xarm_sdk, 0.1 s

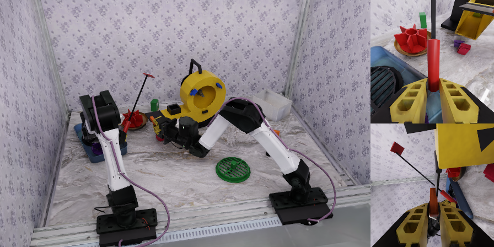R 403 169 128, 78 63 3, -4 10 -99, 14. L 427 313 60, 62 -57 -55, -65 -76 5, 18. Camera -735 226 941, 80 -13 -58, -16 -99 0
right.set_servo_cartesian([402.9, 168.6, 128.1, -88.1, 5.6, -51.0])
right.set_gripper_position(125)
left.set_servo_cartesian([427.3, 313.2, 59.8, 175.1, -56.6, -36.8])
left.set_gripper_position(162)

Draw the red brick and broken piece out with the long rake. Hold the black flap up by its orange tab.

right.set_servo_cartesian([404.4, 167.8, 129.8, -88.0, 5.9, -50.5])
right.set_gripper_position(0)
left.set_servo_cartesian([429.5, 298.9, 66.5, 175.1, -60.6, -38.7])
left.set_gripper_position(0)
